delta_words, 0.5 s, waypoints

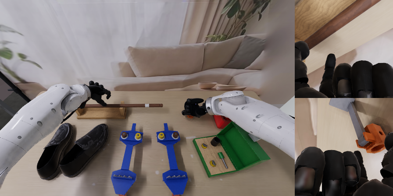R 249 567 445, 22 94 28, 88 -7 -46, 45, tips -24 -121 204, -2 -181 209, -4 -124 120, -5 -129 104, 21 -117 96. L -243 511 474, 34 94 -4, 0 4 100, 42, tips -25 133 205, -1 177 197, -4 128 108, 4 136 94, 15 128 80. Camera 622, -1 72 70, 100 1 0

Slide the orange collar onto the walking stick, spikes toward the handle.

R right 2 down 9 away 3 tipaway 0 close 45t512491498i510515493 L tipaway 0 open 4t500500500i500500500
